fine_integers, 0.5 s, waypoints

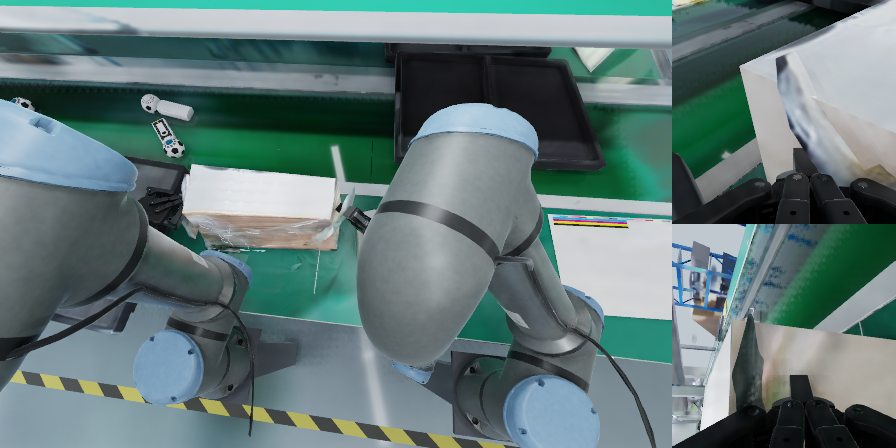R 361 51 118, 59 75 -31, -2 -37 -93, 0. L 364 426 115, 67 -56 -48, -67 -74 -7, 0. Camera 73 -6 758, 36 10 -93, 11 -99 -6
36080,5077,11790,-18837,4349,-5950,5,36428,42609,11454,22806,-9354,13925,0

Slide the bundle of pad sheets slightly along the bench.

36079,5562,12291,-18826,4355,-5942,0,36426,42161,11966,22739,-9343,13867,0
